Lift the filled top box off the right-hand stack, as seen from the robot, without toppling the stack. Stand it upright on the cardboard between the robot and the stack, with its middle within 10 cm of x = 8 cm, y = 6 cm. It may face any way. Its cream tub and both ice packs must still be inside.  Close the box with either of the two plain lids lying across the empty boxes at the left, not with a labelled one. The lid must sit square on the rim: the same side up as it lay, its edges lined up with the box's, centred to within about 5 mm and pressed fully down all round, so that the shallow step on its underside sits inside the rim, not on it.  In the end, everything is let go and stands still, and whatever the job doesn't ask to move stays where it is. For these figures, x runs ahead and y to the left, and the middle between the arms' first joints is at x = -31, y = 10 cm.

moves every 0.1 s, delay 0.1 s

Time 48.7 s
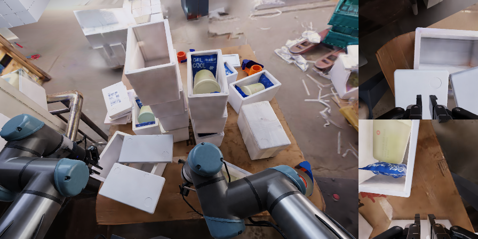C557 R484669287480598505464497407015 L401656296511599494530502595015

R429497469492493484500 L477532507502500512500
R445497476494494488500 L483524505502500509500
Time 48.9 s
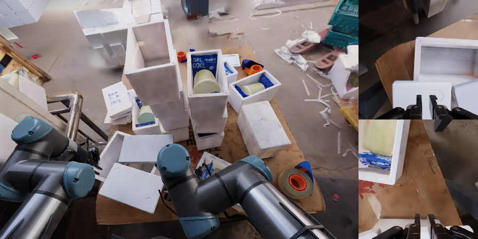C557 R473669283488599500467496406015 L397661297504600495530503595015

R465498484497496492500 L489515503501500506500
R479499491498498495500 L494509502501500503500
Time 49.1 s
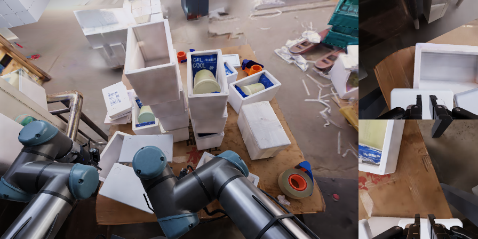C557 R465668279493600497470495405015 L395664298500600496529504595015

R489499495499499497500 L497505501
R495499498 L498503500
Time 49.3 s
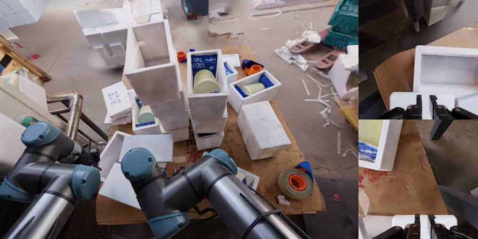C557 R462668278496600496471495405015 L394666298498600497529504596015

R498499500 L499502500
hold
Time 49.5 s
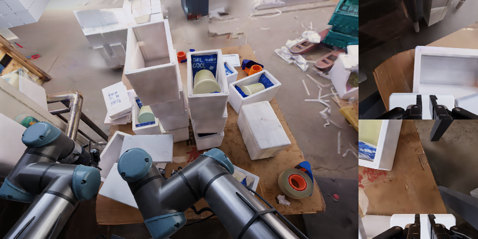C557 R462668277497600496471495405015 L394666299498600497529504596015

hold
hold
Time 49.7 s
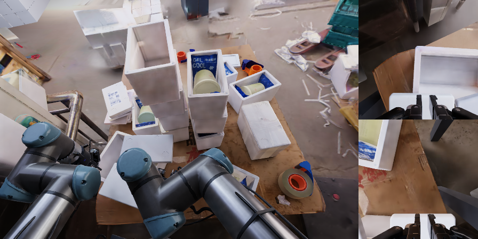C557 R461668277497600496471495405015 L394666299498600497529504596015

hold
hold
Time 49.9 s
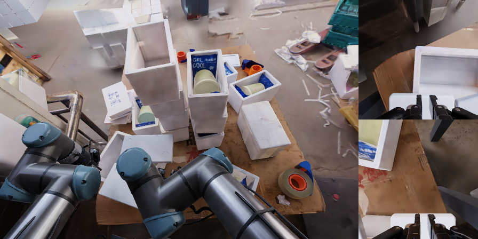C557 R461668277497600496471495405015 L394666298498600497529504596015

R501505499 L499505499
R501510499 L498509499
R502522498 L496520498
R503532497 L493530497
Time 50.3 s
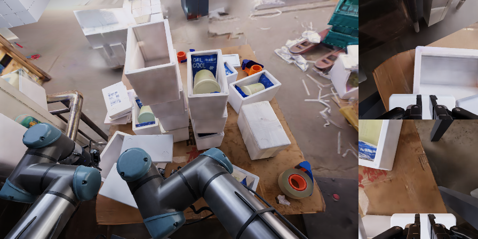C557 R461669277497600496471495405015 L394667298498600497529504596015

R502538496 L494536497
R501542497 L494540496
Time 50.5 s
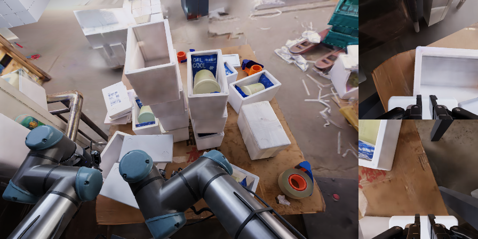C557 R462672277497600496471495405015 L393670298498600497529504596015

R499540497 L497538496
R498537498 L499535497
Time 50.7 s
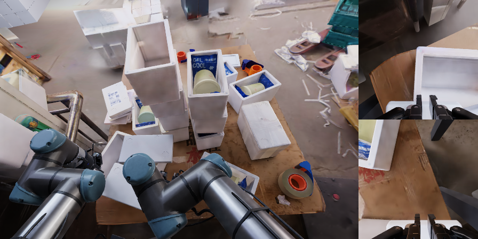C557 R462677277497600496471495405015 L392675298498600497529504596015

R496528499 L502526497
R495520499 L504519497
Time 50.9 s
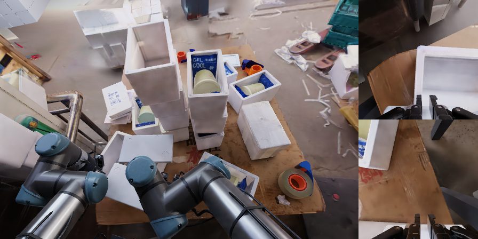C557 R462681277497600496471495405015 L392680297498600497529504596015

R494513500 L506511497
R494507500 L507506498
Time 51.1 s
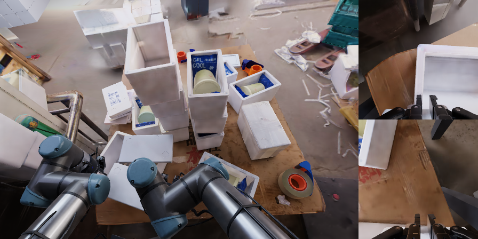C557 R461684277497600496471495405015 L392682297498600497529504596015

R494504501 L507503498
R494502501 L506501499
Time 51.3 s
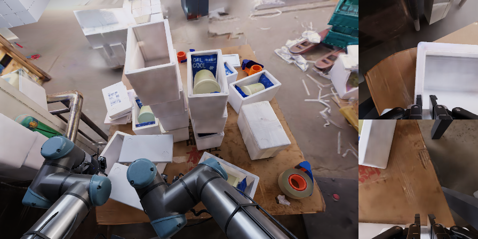C557 R460685277497600496471495405015 L393683296498600497529504596015

R496501501 L505500499
R497500500 L503499500
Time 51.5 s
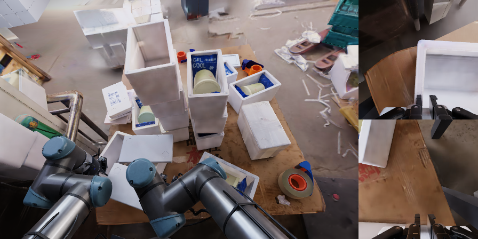C557 R460686277497600496471495405015 L394684296498600497529504595015

R498500500 L502499500
R498499500 L502499500
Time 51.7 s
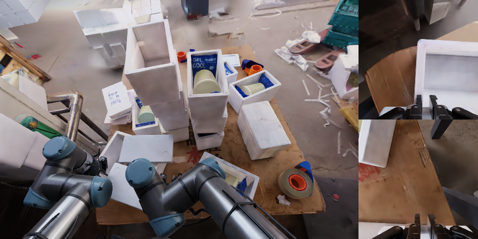C557 R460686277497600496471495405015 L394684296497600497529504596015

R498499500 L502499500
R498499500 L502500500
R498499500 L502500500
R498500500 L502500500
R498497500 L503497500
R499495500 L504494499
R502488499 L507487499
R505481499 L511481499
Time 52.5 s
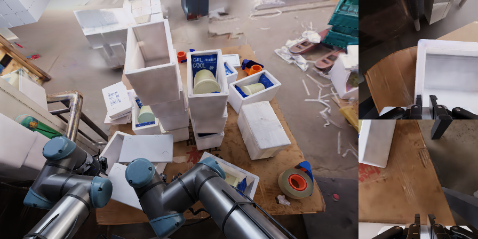C557 R460686277498600495471495405015 L394683296497600497529504596015

R516475499501501501500 L522477500500501500500
R526473499 L532475501500502500500
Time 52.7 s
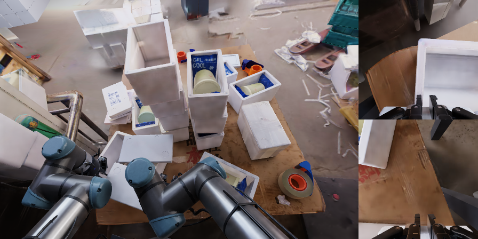C557 R461684277498600495470495405015 L395681296497600497529504596015

R543477498501503501500 L550479504500503499500
R557482498501503501500 L565483506500504499500
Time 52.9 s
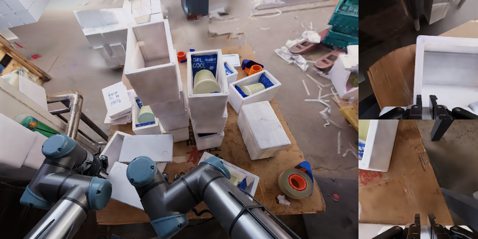C557 R464681277498600496470495405015 L398679296497600497530504595015

R573488498501505500500 L581490508501505498500
R584493499502505500500 L594495510501506498500
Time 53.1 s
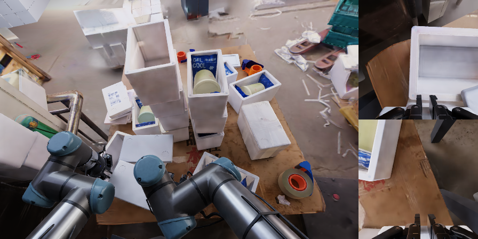C557 R470679277498600496469495405015 L405677297497600497531504595015

R592497499502506500500 L602498511501506498500
R596499499502506500500 L607500512501506498500
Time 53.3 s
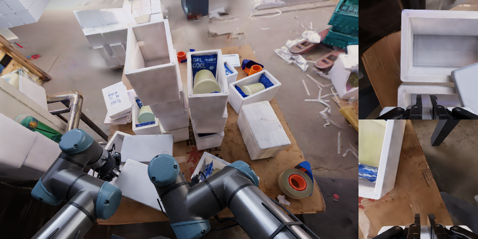C557 R480678277498600496467496406015 L415676298497600498534503594015

R599501499502506500500 L609502512501506498500
R600502499502506499500 L610503512501506498500
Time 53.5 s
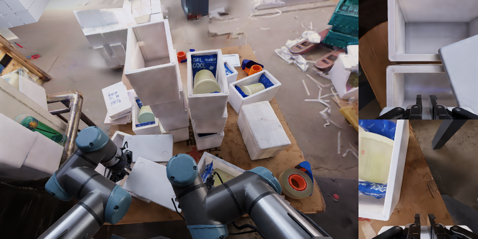C557 R492678277498600497464497407015 L427676300498600498536503593015

R600502498502506499500 L611503512501506498500
R600502498502506499500 L611503512501506498500
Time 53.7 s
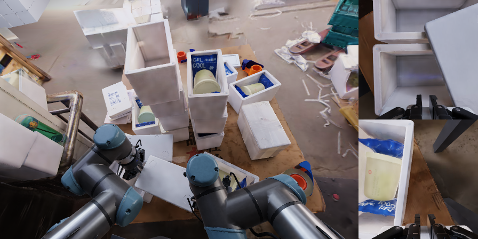C557 R504678277498600498462497408015 L440676302498600499538502592015

R600502498502506499500 L612503511501507498500
R600503498501506499500 L612503511501507498500
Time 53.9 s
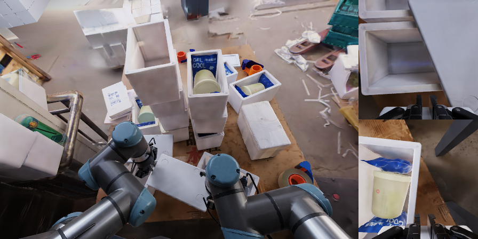C557 R516678277499600498459498409015 L453677304499600499541501591015

R596503498501506499500 L607503511501506498500
R591503499501506500500 L602503510501506498500
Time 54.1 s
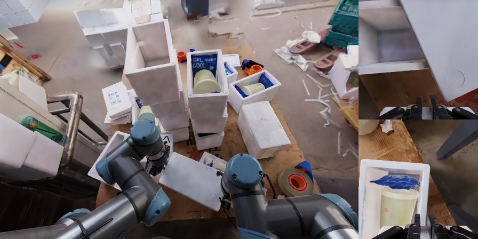C557 R528678277500600499457499410015 L466677305499600500543501590015

R579502499501505500500 L589502509501505498500
R568502499501504500500 L578502507501504499500
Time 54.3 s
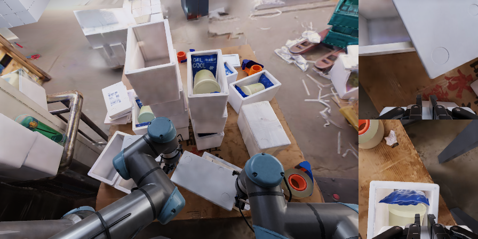C557 R540679277500600499455499411015 L478678307500600500545500589015

R551501499501503500500 L560501505500503499500
R537501499 L545500503
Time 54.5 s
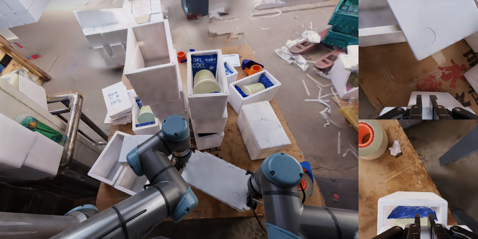C557 R548679277500600499453499412015 L487678308500600501547500588015

R523501499 L530500502
R513500500 L519499501
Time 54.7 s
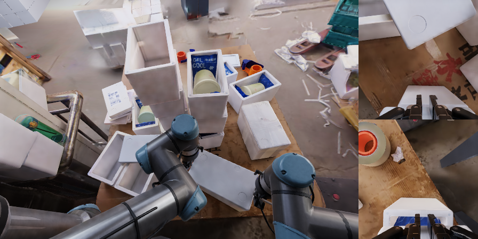C557 R554679277500600499452500412015 L493679309500600501548500588015

R506500500 L512499500
R502500500 L508499499
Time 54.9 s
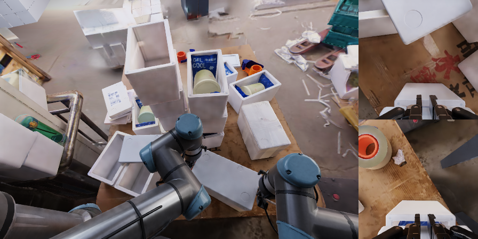C557 R556679277500600500452500412015 L495679309500600501548500588015

L505499499
L504499499
